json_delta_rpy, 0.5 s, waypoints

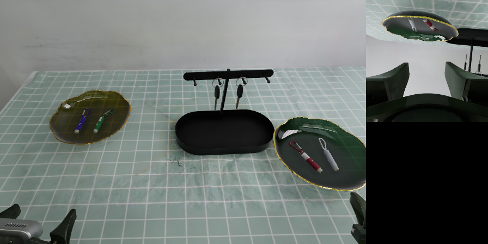R 186 -306 148, 92 -6 -39, 2 99 -10, 53. L 172 280 125, 93 -7 -36, 9 100 3, 100. Camera 8 23 527, 70 1 -71, 0 -100 -1

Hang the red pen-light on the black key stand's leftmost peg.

{"right": {"position": {"x": 82.0, "y": -5.3, "z": -5.6}, "rotation": {"roll": -4.4, "pitch": 33.5, "yaw": 5.0}, "grip": 0.34}}
